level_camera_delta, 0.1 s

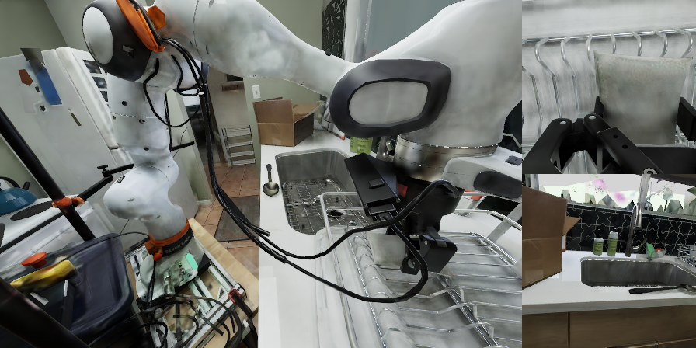R 222 295 216, -1 100 2, 27 -1 96, 67. Camera 627, -5 43 90, 99 13 0

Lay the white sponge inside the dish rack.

R505523498499501498459
